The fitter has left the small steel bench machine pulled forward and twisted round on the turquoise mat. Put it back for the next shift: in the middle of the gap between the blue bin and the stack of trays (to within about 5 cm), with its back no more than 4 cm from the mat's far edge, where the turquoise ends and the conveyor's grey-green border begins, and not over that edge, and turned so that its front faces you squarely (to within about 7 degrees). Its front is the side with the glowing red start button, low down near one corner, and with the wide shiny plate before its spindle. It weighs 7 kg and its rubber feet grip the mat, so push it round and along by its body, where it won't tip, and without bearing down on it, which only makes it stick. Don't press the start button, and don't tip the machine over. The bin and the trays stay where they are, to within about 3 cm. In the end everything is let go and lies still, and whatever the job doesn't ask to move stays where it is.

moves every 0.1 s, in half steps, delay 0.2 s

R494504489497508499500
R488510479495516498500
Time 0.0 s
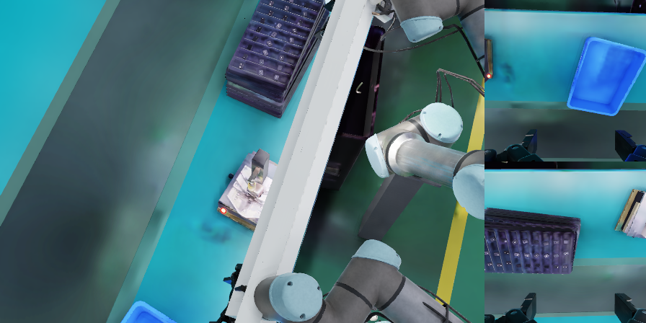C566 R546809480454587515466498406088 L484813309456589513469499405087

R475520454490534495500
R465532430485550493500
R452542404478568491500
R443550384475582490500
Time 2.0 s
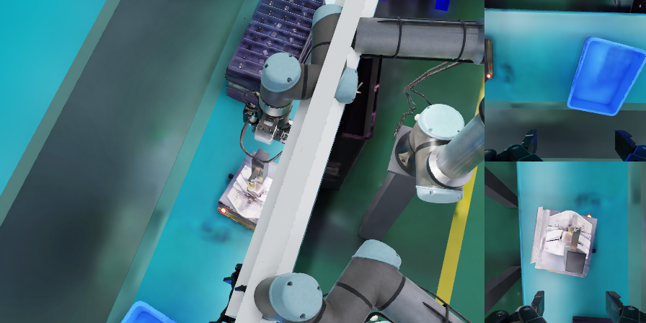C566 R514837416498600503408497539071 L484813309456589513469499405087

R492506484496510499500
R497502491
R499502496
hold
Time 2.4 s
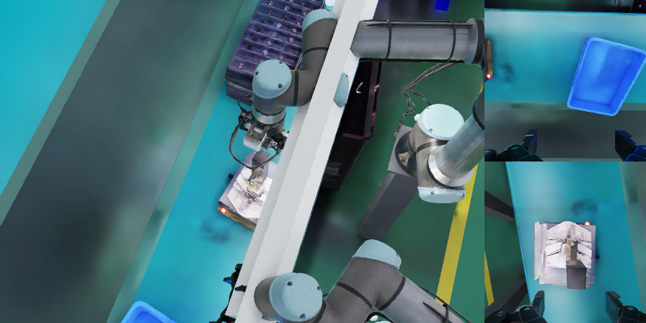C566 R512839411500600500413500549071 L484813309456589513469499405087

hold
hold
hold
hold
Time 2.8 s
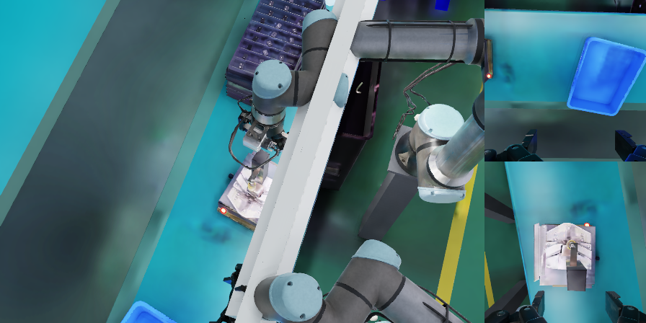C566 R512839410499600499413500549071 L484813309456589513469499405087

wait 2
R496510501
R492522503
R489546504
R486570507
R487590506501500497495
R489604506501500497495
R493600505501500497487
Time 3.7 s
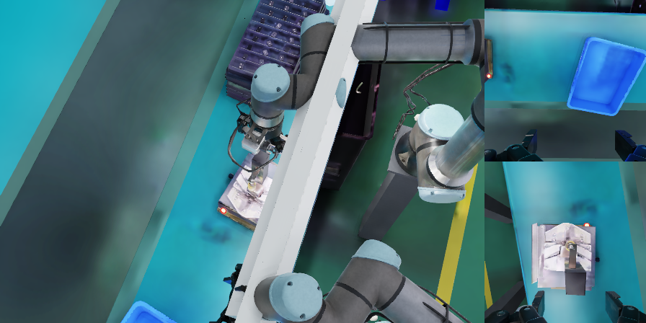C566 R511843411499600499413500549071 L484813309456589513469499405087

R495592504500500500487
R499574503500500500483
R499556503500500500485
R499538503500502500489
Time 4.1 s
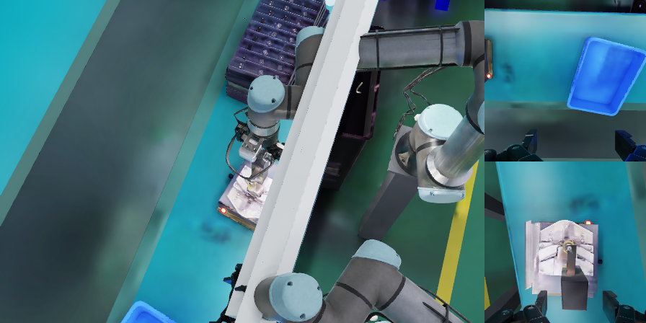C566 R510855411500600500413500549064 L484813309456589513469499405087

R499522503500502500493
R499512503
R501506502
R500504500
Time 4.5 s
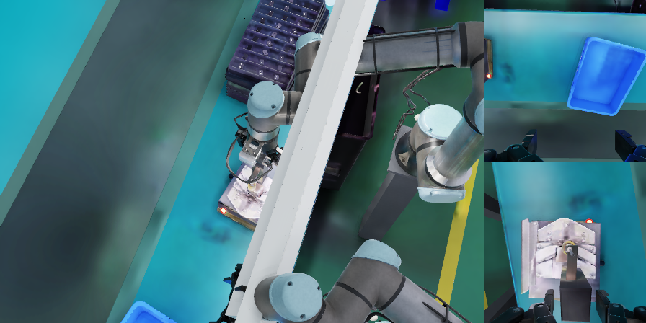C566 R510860411500600500413500549051 L484813309456589513469499405087

hold
hold
hold
R500502500500500500460
R500500500500500500460
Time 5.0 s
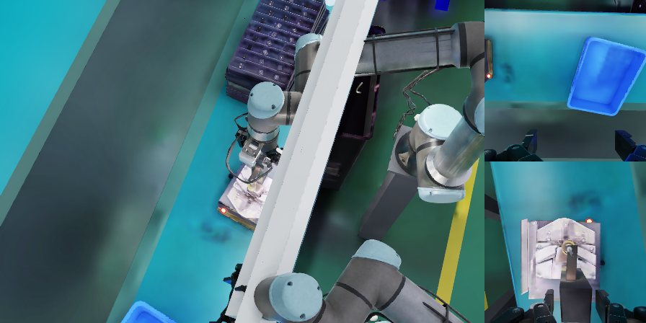C566 R510861411500600500413500550051 L484813309456589513469499405087

R500500500500498500460
hold
R500500500500498500460
R500500500500500500466
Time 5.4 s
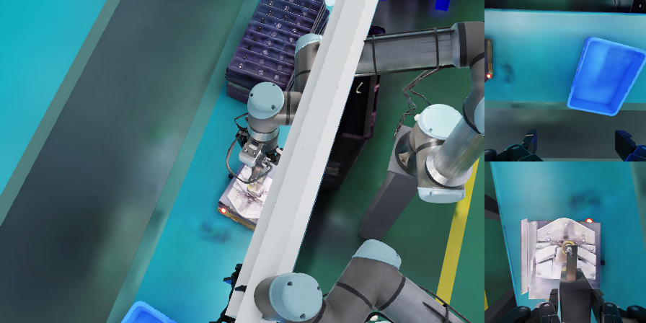C566 R510861411500600500413500550038 L484813309456589513469499405087

R500500500500500500465
R500500500500500500465
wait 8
R500498500
R498498501499500498490
R497498499
R496498499
R496496499
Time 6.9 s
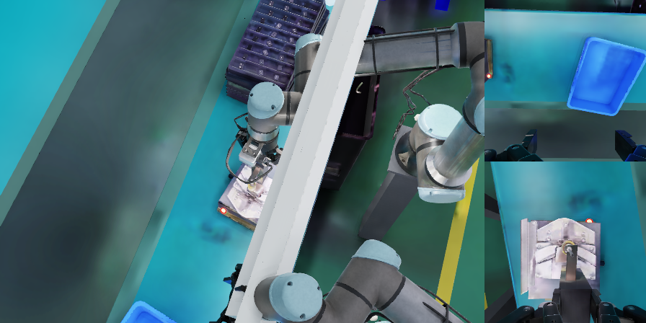C566 R510861411500600500413500549035 L484813309456589513469499405087

R494496500501500497490
R494496500
R494496500
R494496500
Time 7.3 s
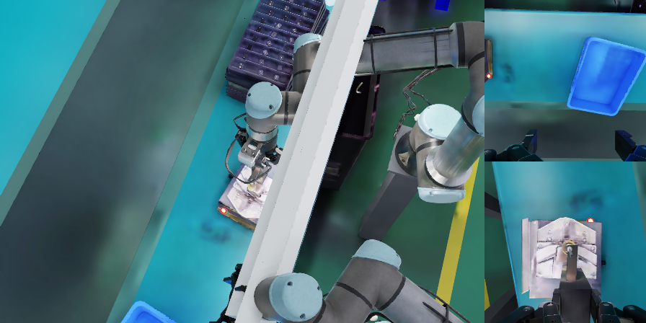C566 R510861411501600500413501549035 L484813309456589513469499405087

R494496500
R494496500
R494496500
R494496500
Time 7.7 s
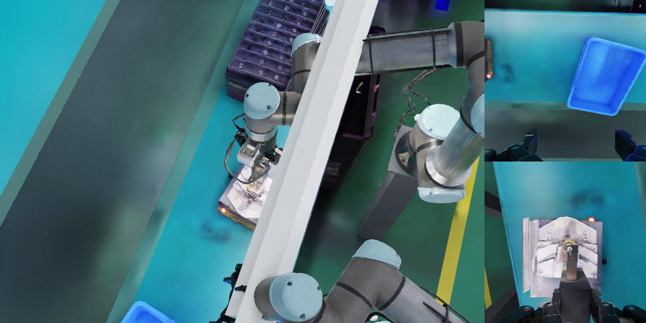C566 R510861411503600500413502549036 L484813309456589513469499405087

R494496500
R494496500
R494496500
R494496500
R494496500
R494496500
R493496498
R493496498
R491494499
R491494499
R489494500
R489494498500500500490
R489492498
R489492498
R488492496
R488492496
R488492496
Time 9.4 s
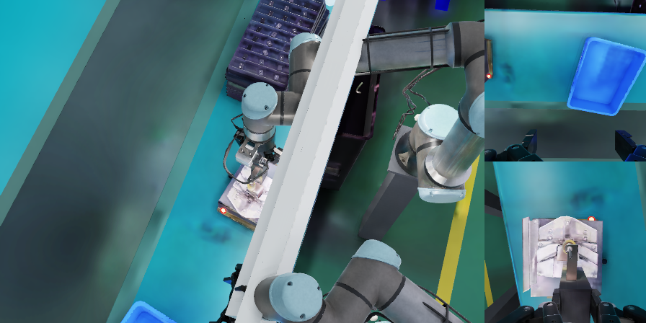C566 R509861411504600500413503549036 L484813309456589513469499405087

R488492496500500500490
R486492496
R486490496
R486490496
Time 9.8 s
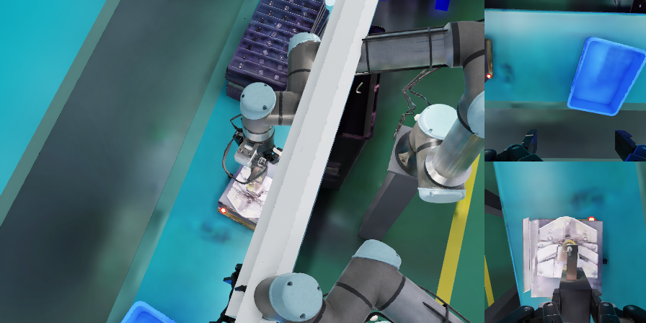C566 R509860411504600500413504549036 L484813309456589513469499405087

R486490496500500500490
R486490496
R486490496
R486490496502500499490
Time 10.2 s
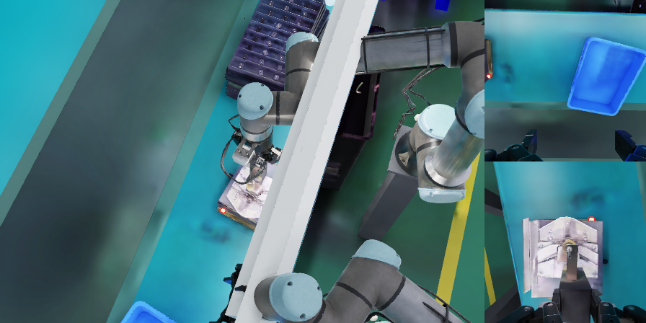C566 R508860411506600500413505549036 L484813309456589513469499405087

R484490497
R484490497
R484490497500500500490
R486490496
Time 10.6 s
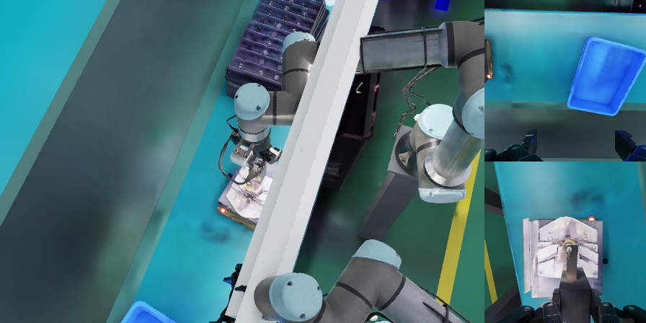C566 R508860411507600501413506549036 L484813309456589513469499405087

R488492496
R489492498
R490492497
R490492497
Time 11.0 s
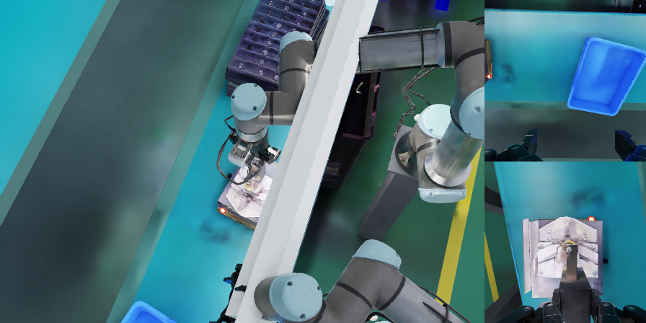C566 R507859411508600501413507550036 L484813309456589513469499405087

R490494497
R492494496
R492494496
R492494496
R492494496
R492494496
R492494496
R492494496
R490494497
R490494497
R491494499499498503490
R489494500
R489494500499496503490
R490494501
R490494501499494503490
R490494501501494502490
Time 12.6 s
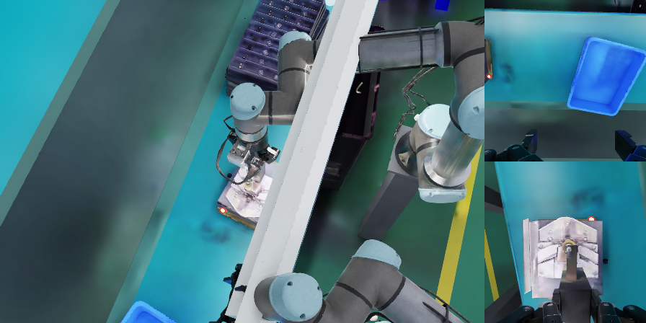C566 R506859411509600501413507549036 L484813309456589513469499405087

R490494501501494502490
R490494501
R490494501
R490494501499496504490
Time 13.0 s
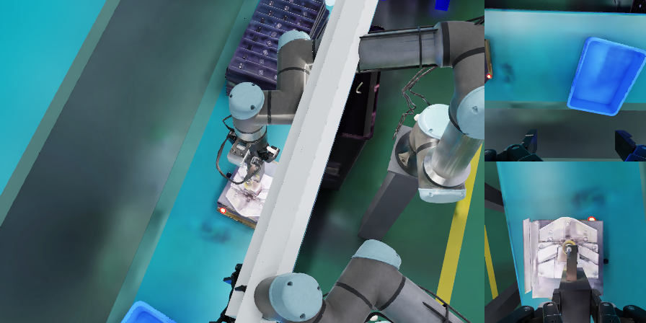C566 R506859412509600501412507547036 L484813309456589513469499405087

R490494501499496504490
R490494501499496504490
R488494502499496504490
R488494502499496504490
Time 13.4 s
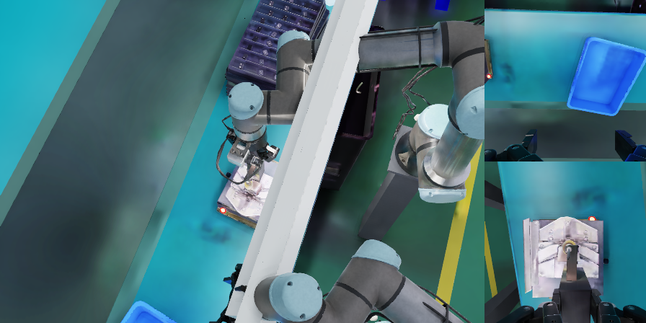C566 R506859412509600502411507546036 L484813309456589513469499405087

R488494502499496504490
R488494502499496504490
R488494502499494504490
R488494502499494504490
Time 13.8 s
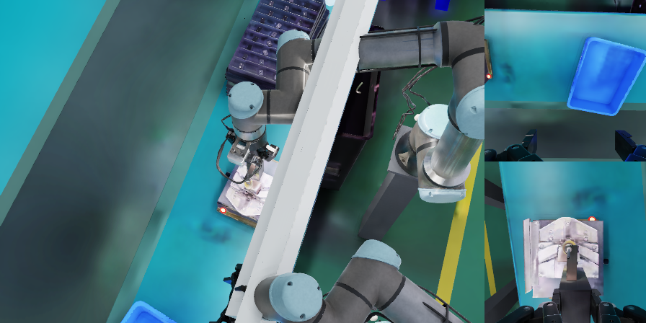C566 R506859412509600502411507544036 L484813309456589513469499405087

R488494502499494504490
R488494502499494504490
R488494502499496504490
R488494502499496503490
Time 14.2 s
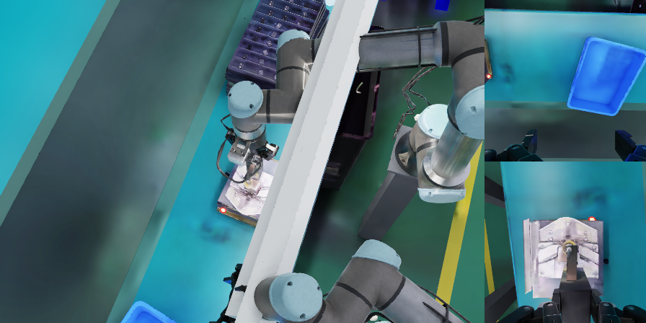C566 R505859413509600502409507542036 L484813309456589513469499405087

R486494503499494503490
R486494503499494503490
R486494503499494503490
R486494503499494504490
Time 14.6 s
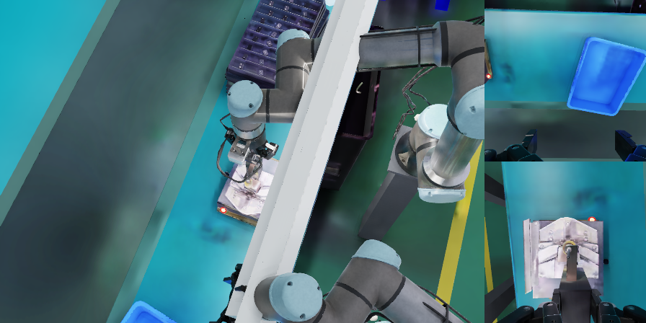C566 R505859413509600502409507540036 L484813309456589513469499405087

R488494502499494504490
R486494503499494504490
R486494503499492504490
R487494505499492504490
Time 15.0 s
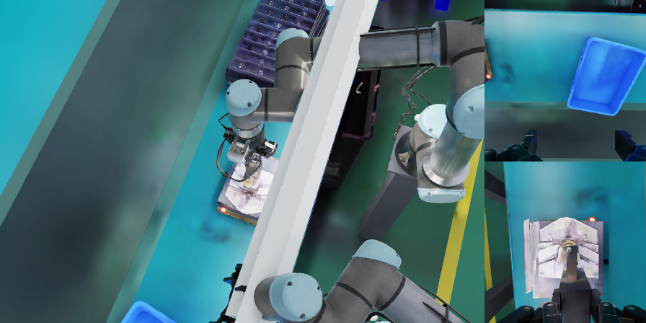C566 R505859414509600502408507538036 L484813309456589513469499405087

R487494505501492504490
R486494503501492504490
R486494503501494502490
R484494503499494503490
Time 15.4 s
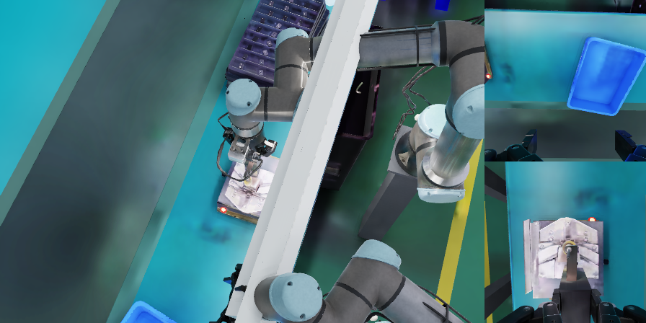C566 R504859415508600502407507535036 L484813309456589513469499405087

R484494503499494503490
R486494503499492503490
R486494503499492504490
R486494503499492504490
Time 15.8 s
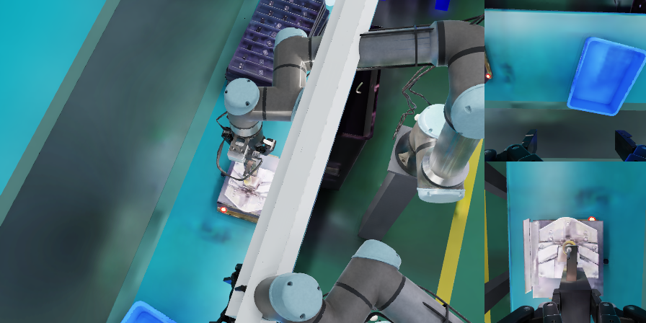C566 R503859415509600503406507533036 L484813309456589513469499405087

R486494503499492504490
R486494503499492504490
R486494503499492504490
R486494503499492503490
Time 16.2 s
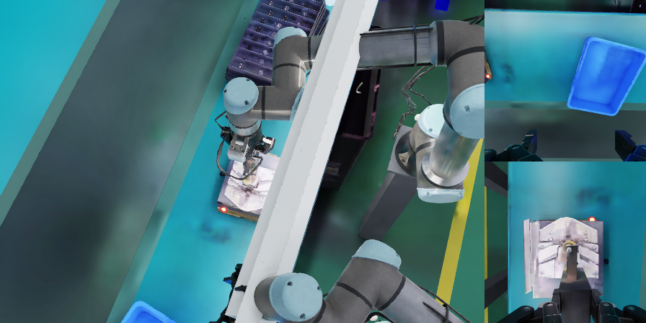C566 R503859416508600503405507530036 L484813309456589513469499405087

R486494503499494503490
R486494503499494503490
R486494503499494503490
R486494503499492504490
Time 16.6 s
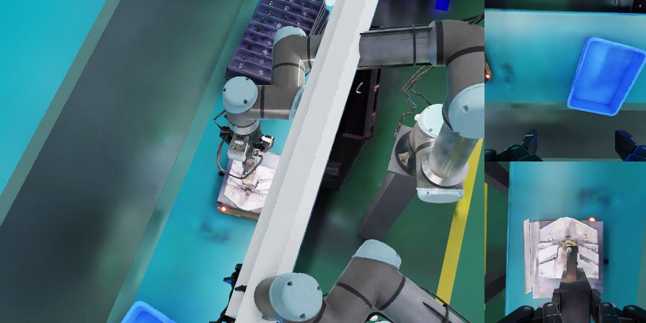C566 R502859417508600503404507527036 L484813309456589513469499405087

R485494501499492504490
R485494501499492504490
R485494501499492504490
R485494501499492503490
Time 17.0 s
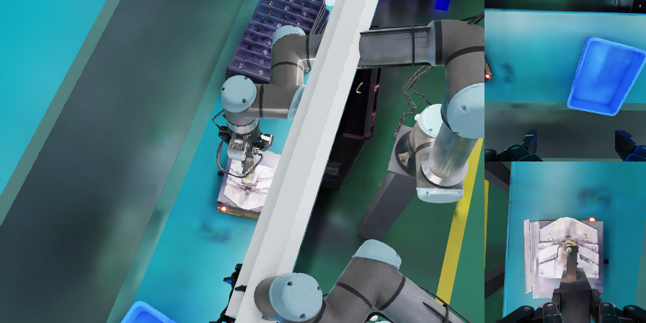C566 R502859417508600503403507524036 L484813309456589513469499405087

R485494501499492503490
R485494501499492503490
R486494503499494503490
R486494503499494503490
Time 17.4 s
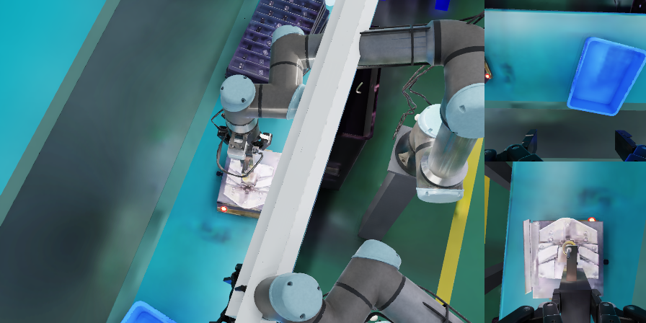C566 R501859418508600503403507521036 L484813309456589513469499405087

R485494501499494503490
R485494501499492504490
R485494501499492504490
R485494501499492504490
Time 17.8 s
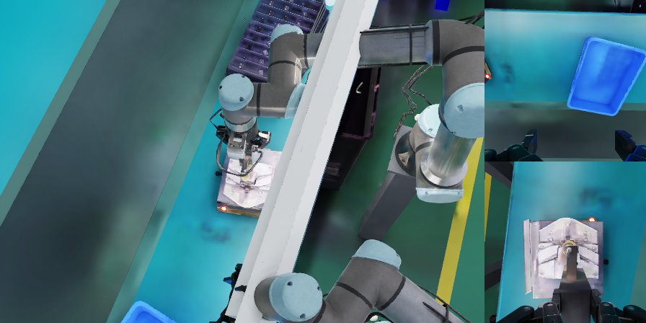C566 R500859419508600503402507519036 L484813309456589513469499405087

R485494501499492504490
R485494501499492504490
R485494501499492503490
R485494501499492503490
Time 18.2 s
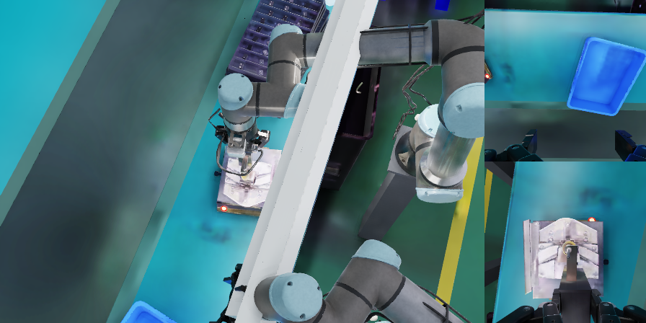C566 R499859419508600504401507516036 L484813309456589513469499405087

R485494501499492503490
R485494501499494503490
R487496500499494503490
R487496500499494503490
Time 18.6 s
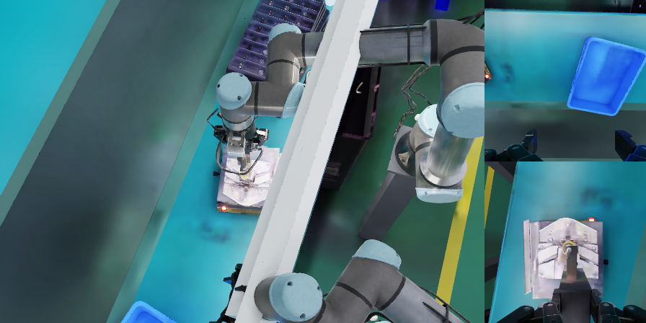C566 R498859420508600504401507512036 L484813309456589513469499405087

R487494500499492504490
R487494500499492504490
R485494501499492504490
R485494501499492503490
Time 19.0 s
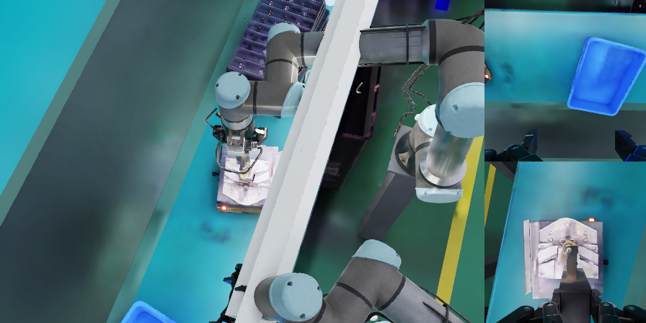C566 R498859420508600504401507510036 L484813309456589513469499405087

R485494501499492503490
R485494501499492503490
R487494498499492503490
R487494498501492502490
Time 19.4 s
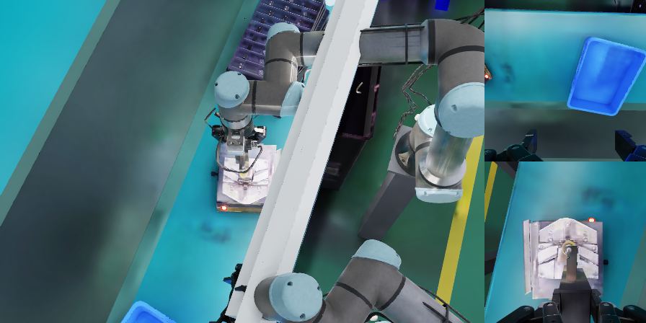C566 R497859421507600504400507507036 L484813309456589513469499405087

R487494498501492502490
R487496498499492503490
R487496498499494503490
R489496498499494504490
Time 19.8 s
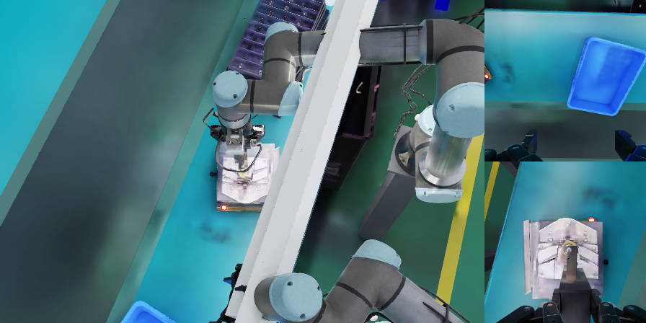C566 R496859421507600504400507504036 L484813309456589513469499405087

R489496498
R490496497
R490496497
R492496496
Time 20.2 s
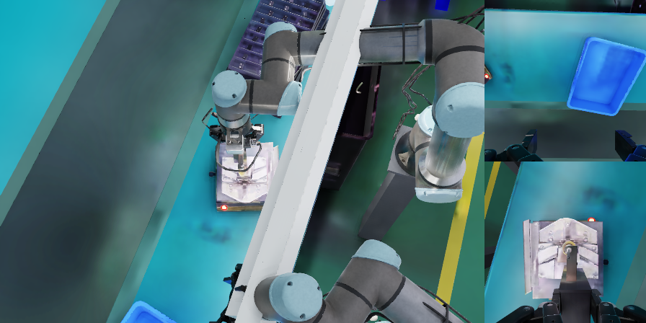C566 R496859422507600505400507501036 L484813309456589513469499405087

R492496496
R494496494
R494496494
R494496494
R494496494
R494496494
R494496494
R494496494
R494496494
R494496494
R492496496
R492496496499498503490
R490496497
R490496497499496503490
R490496497
R489496498499494503490
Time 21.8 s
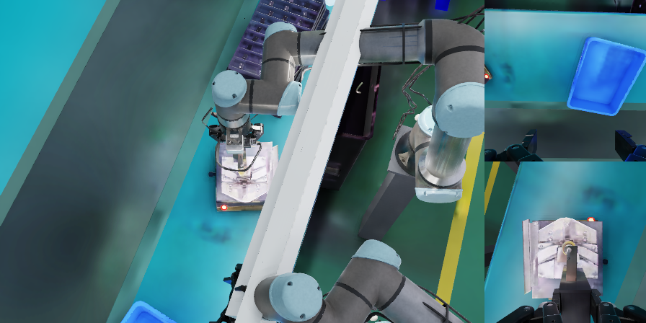C566 R495859422507600505400507500036 L484813309456589513469499405087

R488496496499494503490
R488496496499494503490
R488496496499494503490
R488496496499494503490
